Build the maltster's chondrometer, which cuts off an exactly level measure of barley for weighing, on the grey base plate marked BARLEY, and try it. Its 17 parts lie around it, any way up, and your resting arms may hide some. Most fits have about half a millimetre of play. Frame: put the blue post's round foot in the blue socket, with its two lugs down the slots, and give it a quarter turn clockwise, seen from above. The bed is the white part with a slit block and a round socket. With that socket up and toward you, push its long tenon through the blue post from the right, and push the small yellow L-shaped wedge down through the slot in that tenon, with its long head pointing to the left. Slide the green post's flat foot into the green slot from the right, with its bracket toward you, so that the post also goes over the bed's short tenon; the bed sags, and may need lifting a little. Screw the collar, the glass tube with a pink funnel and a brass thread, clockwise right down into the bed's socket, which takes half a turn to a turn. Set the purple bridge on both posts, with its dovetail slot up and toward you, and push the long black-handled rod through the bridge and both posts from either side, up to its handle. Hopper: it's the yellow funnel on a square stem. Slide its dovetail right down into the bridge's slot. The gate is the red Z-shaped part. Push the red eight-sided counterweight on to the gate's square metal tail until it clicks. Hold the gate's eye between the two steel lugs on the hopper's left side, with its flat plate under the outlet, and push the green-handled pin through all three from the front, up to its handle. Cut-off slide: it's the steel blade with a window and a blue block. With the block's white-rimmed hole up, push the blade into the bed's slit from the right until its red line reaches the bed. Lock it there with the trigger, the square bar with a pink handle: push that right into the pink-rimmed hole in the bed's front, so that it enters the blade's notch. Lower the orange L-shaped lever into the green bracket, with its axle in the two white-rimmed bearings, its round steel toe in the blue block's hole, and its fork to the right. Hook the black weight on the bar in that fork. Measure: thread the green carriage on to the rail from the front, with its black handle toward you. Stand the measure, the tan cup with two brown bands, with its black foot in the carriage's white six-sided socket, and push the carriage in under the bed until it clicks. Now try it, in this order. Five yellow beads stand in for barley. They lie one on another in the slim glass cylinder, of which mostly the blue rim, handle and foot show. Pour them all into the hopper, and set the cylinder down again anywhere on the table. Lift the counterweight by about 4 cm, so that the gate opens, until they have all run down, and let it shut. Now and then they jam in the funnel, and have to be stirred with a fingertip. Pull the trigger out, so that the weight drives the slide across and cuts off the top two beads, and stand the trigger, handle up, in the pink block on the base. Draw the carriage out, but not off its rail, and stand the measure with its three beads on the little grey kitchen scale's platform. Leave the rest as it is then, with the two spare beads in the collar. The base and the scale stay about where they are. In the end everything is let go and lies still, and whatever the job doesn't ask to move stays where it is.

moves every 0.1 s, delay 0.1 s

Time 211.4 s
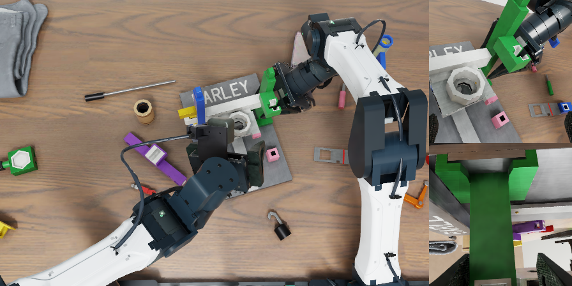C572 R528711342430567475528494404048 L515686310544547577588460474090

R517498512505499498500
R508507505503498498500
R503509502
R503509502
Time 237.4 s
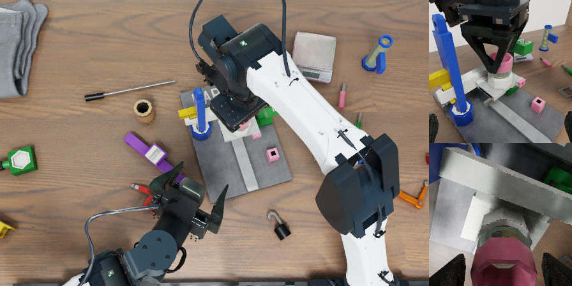C572 R514698326500600500578500563045 L498686295546520587588500453090

R501503500500500499490
R501503500500500499495
R501503500500500499495
R501503500500500499495
R501503499499517500505
R501503499499533500500
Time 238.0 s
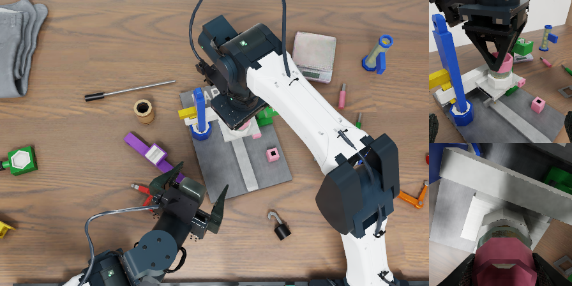C572 R514698326500600500579500561040 L498686295546520587588500453090

R501503499499547500500
R501503499499555500500
R501503499499558500500
R501503499499560500500
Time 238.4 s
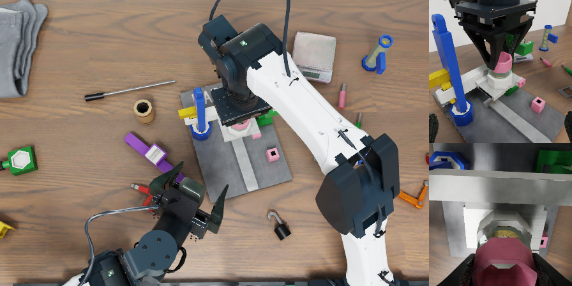C572 R514698326500600500599500514040 L498686295546520587588500453090

R501503498499545500500
R501503498499529500500
R501504498499515500515
R501503498499508499515
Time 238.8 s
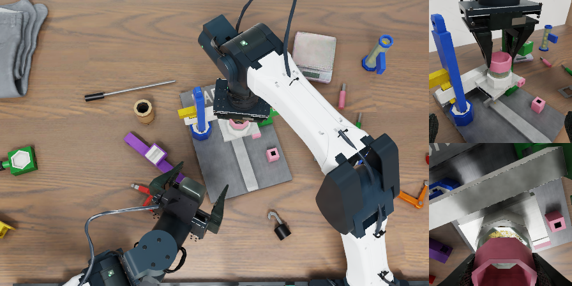C572 R513698327500600501599500487045 L498686295546520587588500453090

R501504497499505499509
R501503496498504499500
R501503496
R501503497
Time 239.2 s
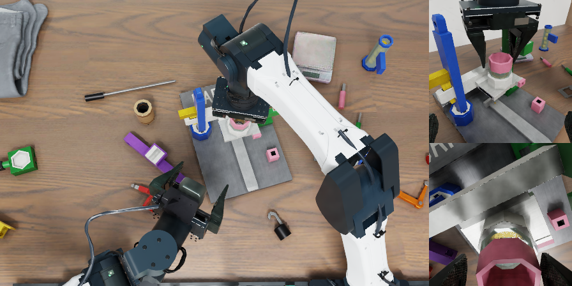C572 R513698327500600501598500482054 L498686295546520587588500453090

R501503497499475499500
R500503498500450499500
R500502498500429499500
R500500499501419499500
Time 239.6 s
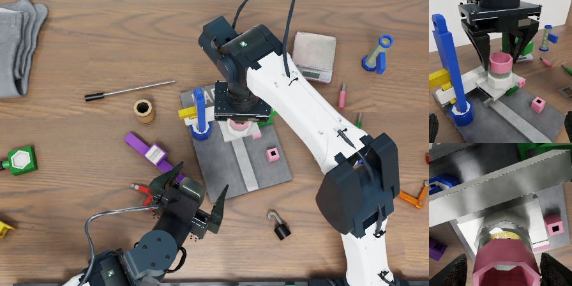C572 R514699326500600500599500513054 L498686295546520587588500453090

R500500499500438499500
R500501499500460499500
R500500500500478500480
R500500500500488500480
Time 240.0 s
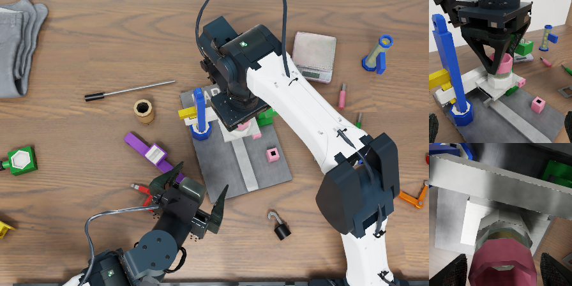C572 R514699326500600500582500558042 L498686295546520587588500453090

R500500500500492500490
R500500500500495500495
R500500500500496500494
R500500500500498500494
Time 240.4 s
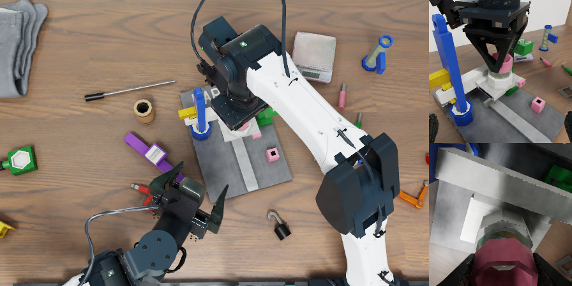C572 R514699326500600500579500562040 L498686295546520587588500453090

R500500500500515500504
R500500500500532500500
R500500500500547500500
R501500500500555500500
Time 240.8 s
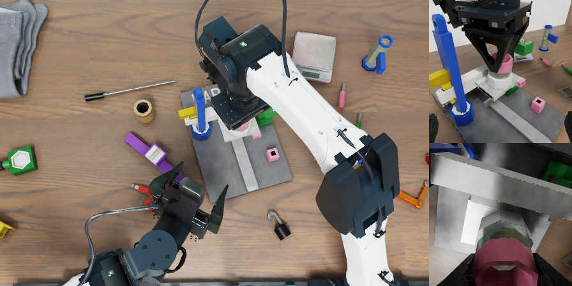C572 R514699326500600500589500545040 L498686295546520587588500453090

R501500500500559500500
R501500501500560500500
R501500501500545500500
R501500501500529500500
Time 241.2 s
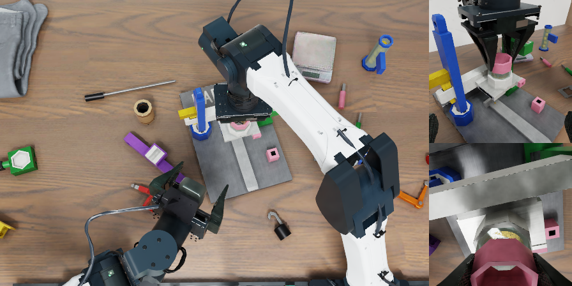C572 R514699326500600500600499495040 L498686295546520587588500453090

R501500500500516500514
R501500500500509500514
R500500500500506500509
R500500500500504500500
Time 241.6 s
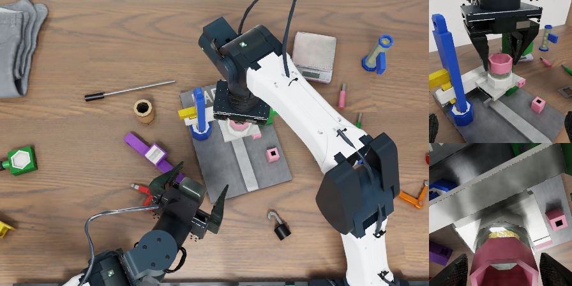C572 R514699326501600499599499484053 L498686295546520587588500453090

hold
hold
R500500500501476500500
R500500500501451500500
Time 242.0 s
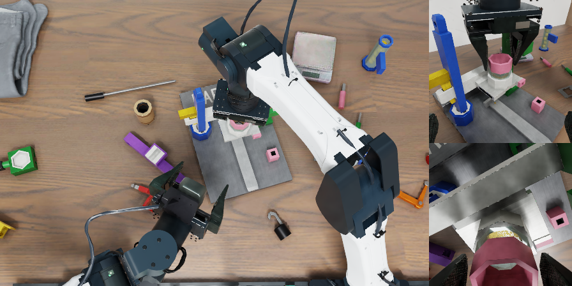C572 R514699326501600499599499485053 L498686295546520587588500453090

R500499501501430500500
R500498501501419500500
R499498501501438500500
R499498501501460500500
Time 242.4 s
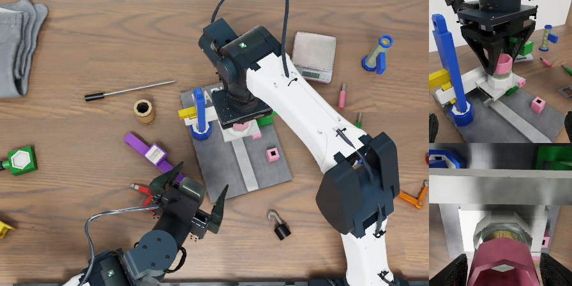C572 R514700326501600499588500547053 L498686295546520587588500453090

R499498501501478500481
R499498501501488500481
R500498501501492500491
R500498502501494500494
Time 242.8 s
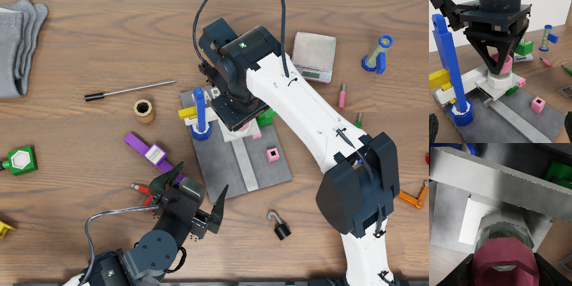C572 R515700326501600499580500560041 L498686295546520587588500453090

R500498502501496500494
R500498501501498500494
R500498501501514501504
R500498501500530501500
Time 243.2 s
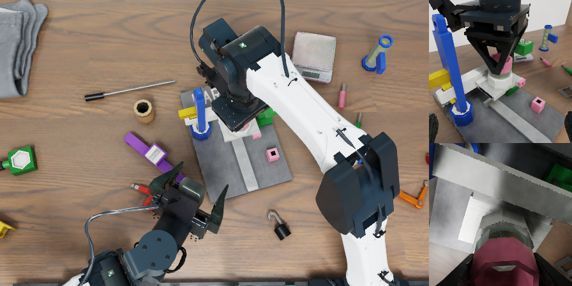C572 R515700326501600499581500559041 L498686295546520587588500453090

R500498501500544501500
R499498501500551501500
R499498501500555501500
R499498501500557501500
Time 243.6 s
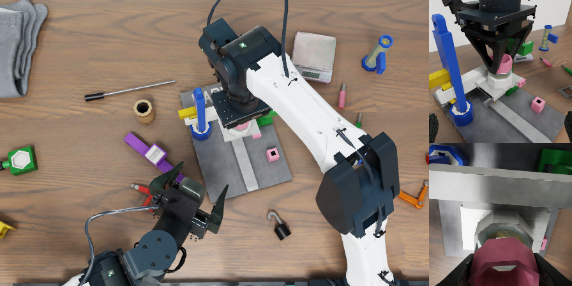C572 R514700326501600499598500520041 L498686295546520587588500453090

R499498501500542500500
R500498501501528500500
R500498502501516500500
R500498502501510500500
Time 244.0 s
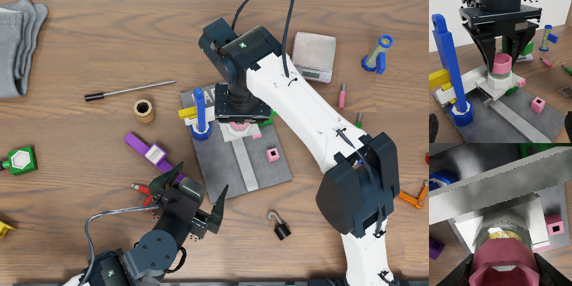C572 R514700326500600499600500495041 L498686295546520587588500453090

R500498502501508500500
R500498502501507500500
R500499502501505500500
R500499502501503500500
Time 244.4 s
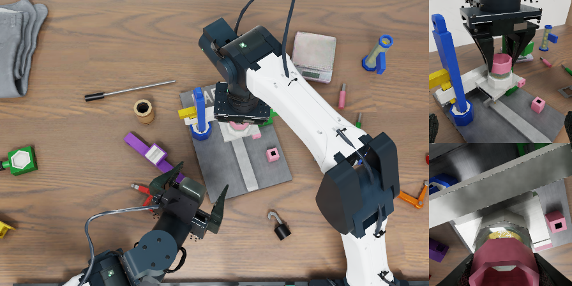C572 R514700326500600498600500491041 L498686295546520587588500453090

R501499502
R501499502
R500499501
R500499501501500500514
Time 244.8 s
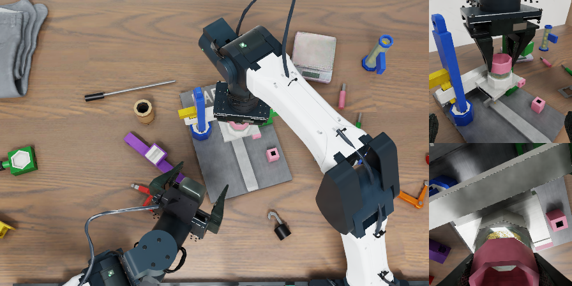C572 R514700326500600498599500489041 L498686295546520587588500453090

R500499501501500500514
R500499500500499500509
hold
R499499499
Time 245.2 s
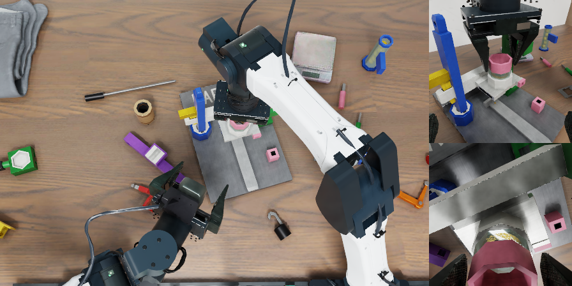C572 R514700327501600500599499488054 L498686295546520587588500453090

R499499499
R499499499500476501500
R498499499500454500500
R499499499500435500500
R499499499500426500500
R499499499500444500500
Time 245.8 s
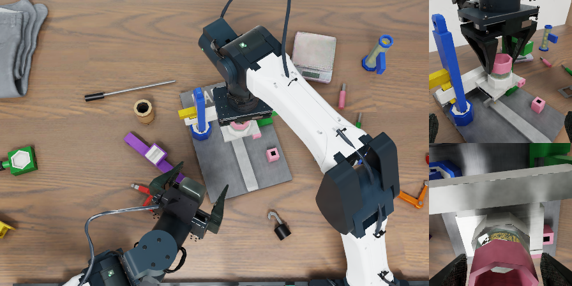C572 R514700326501600500590499543054 L498686295546520587588500453090

R499499499500465500500
R499499499500482501480
R499499499500491501480
R499499499499495501490
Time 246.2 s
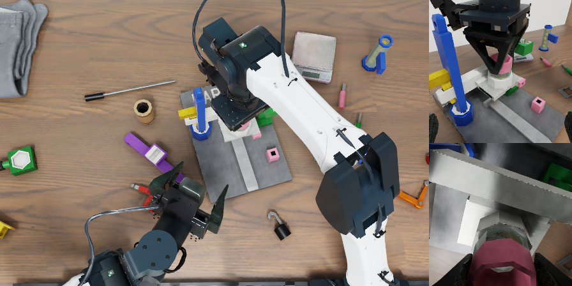C572 R514700326500600500580500560042 L498686295546520587588500453090

R500499499500497500493
R500499499500498500493
R500499500500499500493
R500499500500515500490
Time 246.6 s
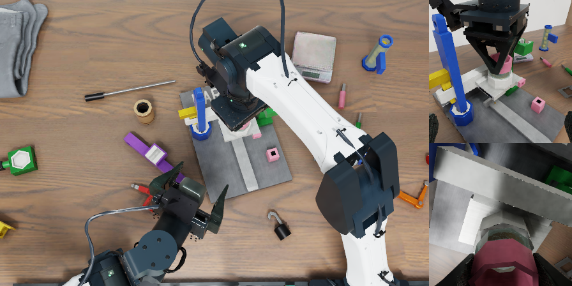C572 R514700326500600500578500563042 L498686295546520587588500453090

R500499500500530501490
R500499500500544501504
R500499499499551501500
R500499499499555501490
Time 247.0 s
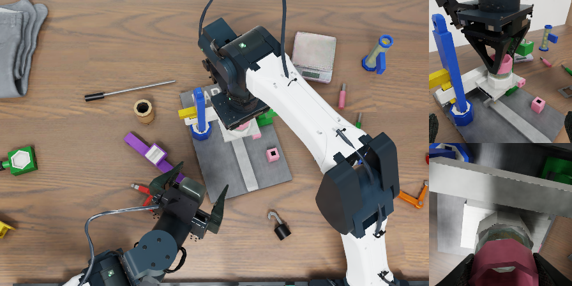C572 R514699326501600500590499543042 L498686295546520587588500453090

R500499500499562501490
R500499501499556501490
R500499501500546501490
R500499502500539501490
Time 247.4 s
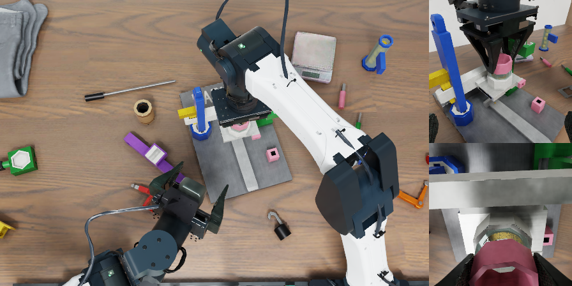C572 R514699326501600500598499520042 L498686295546520587588500453090

R500499501500535501490
R500499501500533501490
R500499501500531501490
R500499500500529501490
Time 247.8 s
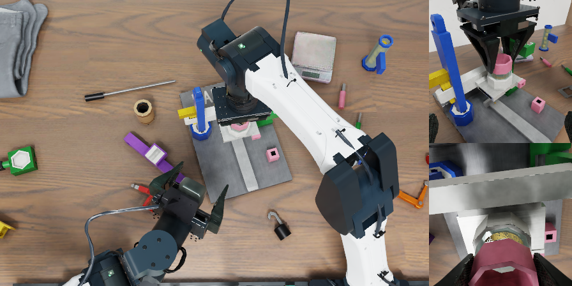C572 R514699326501600500599499513043 L498686295546520587588500453090

R500499500500527501490
R500499500500525501490
R500499500500522501490
R500499500500519501490
